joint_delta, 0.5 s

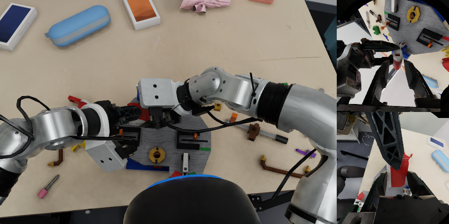R joints -116 -52 107 1 83 7 35, 299 44 192, 9 77 -63, 98 4 19, 41. L joints -73 77 -44 -15 11 -37 -50, 291 67 211, 42 -59 -69, 9 78 -62, 32. Camera 37 23 696, 46 -5 -89, -11 -99 0

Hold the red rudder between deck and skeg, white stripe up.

R501499497501501497501459 L503484495501517510503505
